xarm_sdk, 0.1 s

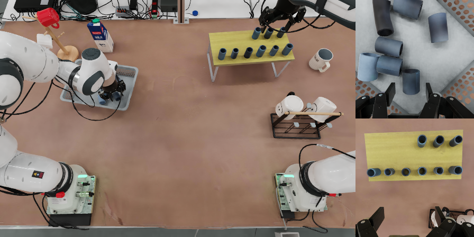R 526 -346 393, 0 0 -100, 7 -100 0, 89. L 429 358 35, 0 0 -100, 52 -85 0, 57. Camera -91 18 1046, 36 1 -93, 0 -100 -1
right.set_servo_cartesian([526.2, -346.2, 392.9, -179.9, -0.3, 4.0])
right.set_gripper_position(850)
left.set_servo_cartesian([428.8, 358.2, 35.2, -179.9, 0.0, 31.4])
left.set_gripper_position(551)

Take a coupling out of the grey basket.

left.set_servo_cartesian([430.2, 356.7, 19.9, -179.9, 0.1, 31.6])
left.set_gripper_position(548)
